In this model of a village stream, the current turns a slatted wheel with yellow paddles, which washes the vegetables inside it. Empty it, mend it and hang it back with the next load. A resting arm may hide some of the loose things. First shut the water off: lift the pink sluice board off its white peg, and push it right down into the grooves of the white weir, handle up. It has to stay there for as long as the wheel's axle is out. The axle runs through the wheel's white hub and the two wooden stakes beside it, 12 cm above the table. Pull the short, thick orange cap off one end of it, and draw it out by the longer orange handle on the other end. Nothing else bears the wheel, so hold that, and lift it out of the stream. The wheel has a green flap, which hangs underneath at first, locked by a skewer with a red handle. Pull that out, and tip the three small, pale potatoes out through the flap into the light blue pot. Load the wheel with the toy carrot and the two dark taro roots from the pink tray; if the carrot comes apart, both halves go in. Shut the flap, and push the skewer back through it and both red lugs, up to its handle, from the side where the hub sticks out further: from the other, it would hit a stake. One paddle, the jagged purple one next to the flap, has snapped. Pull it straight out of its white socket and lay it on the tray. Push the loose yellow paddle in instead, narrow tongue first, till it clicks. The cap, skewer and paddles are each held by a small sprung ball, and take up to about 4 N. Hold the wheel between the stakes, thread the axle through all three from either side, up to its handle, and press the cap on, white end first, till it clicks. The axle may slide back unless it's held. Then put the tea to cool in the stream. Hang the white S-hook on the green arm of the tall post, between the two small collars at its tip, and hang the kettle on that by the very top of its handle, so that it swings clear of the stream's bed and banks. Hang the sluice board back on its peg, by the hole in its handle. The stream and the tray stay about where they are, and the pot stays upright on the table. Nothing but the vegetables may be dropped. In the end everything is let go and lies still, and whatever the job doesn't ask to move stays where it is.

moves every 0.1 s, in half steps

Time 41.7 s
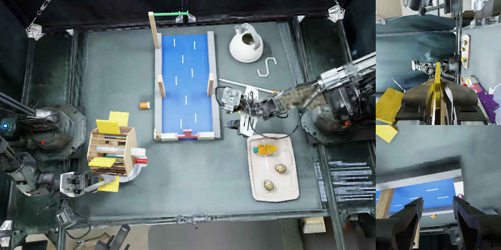C572 R529721325445583511478499402039 L450696274600497502497400495006

R443470462503494514500
R442470464503494514500
R433468459501494514500
R423466452503492516500
R444470464501494514500
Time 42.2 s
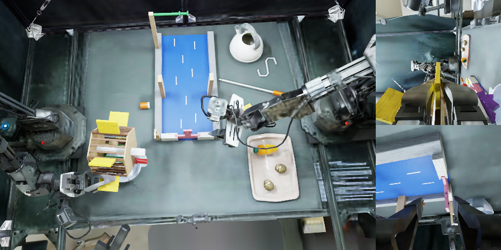C572 R516719317439578511481499402039 L450696274600497502497400495006

R445468462501494514500
R433464457501494516500
R423462450503494518500
R445466462501494514500
R445466462501494514500
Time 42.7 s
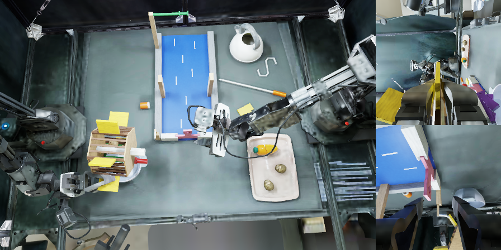C572 R503717310433573510484499401039 L450696274600497502497400495006

R435464459501496514500
R423460450503494516500
R447462460501494514500
R447462460501494516500
R435460457501496516500
